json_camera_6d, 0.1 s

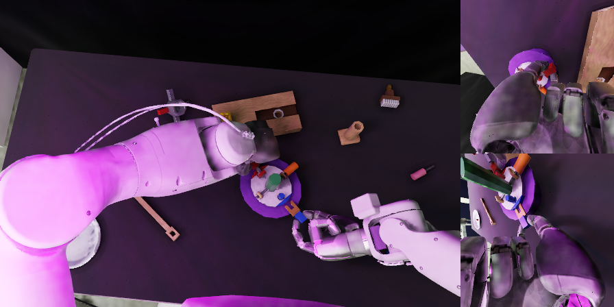R 158 144 881, -59 -48 66, 75 -62 23, 13, tips -43 -84 195, -41 -106 196, -24 -78 97, -4 -79 90, 16 -86 80. L 53 26 908, -15 32 94, 75 -58 32, 13, tips -40 89 191, -41 111 192, -24 82 99, -5 83 92, 16 87 82. Camera 953, 0 -26 -97
{"right": {"position": [0.158, 0.144, 0.881], "rotation": [-0.295, -0.627, -0.721, 0.755, -0.616, 0.226], "gripper": 0.013, "thumb": [-0.043, -0.084, 0.195], "index": [-0.041, -0.106, 0.196], "middle": [-0.024, -0.078, 0.097], "ring": [-0.004, -0.079, 0.090], "little": [0.016, -0.086, 0.080]}, "left": {"position": [0.053, 0.026, 0.908], "rotation": [-0.639, -0.754, 0.151, 0.754, -0.576, 0.315], "gripper": 0.013, "thumb": [-0.040, 0.089, 0.191], "index": [-0.041, 0.111, 0.192], "middle": [-0.024, 0.082, 0.099], "ring": [-0.005, 0.083, 0.092], "little": [0.016, 0.087, 0.082]}}

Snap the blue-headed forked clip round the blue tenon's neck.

{"right": {"position": [0.154, 0.140, 0.880], "rotation": [-0.300, -0.647, -0.701, 0.755, -0.610, 0.240], "gripper": 0.000, "thumb": [-0.043, -0.084, 0.195], "index": [-0.041, -0.106, 0.196], "middle": [-0.024, -0.078, 0.097], "ring": [-0.004, -0.079, 0.090], "little": [0.016, -0.086, 0.080]}, "left": {"position": [0.053, 0.026, 0.908], "rotation": [-0.638, -0.755, 0.153, 0.756, -0.574, 0.315], "gripper": 0.000, "thumb": [-0.040, 0.088, 0.191], "index": [-0.041, 0.111, 0.192], "middle": [-0.024, 0.082, 0.099], "ring": [-0.005, 0.083, 0.092], "little": [0.016, 0.087, 0.082]}}
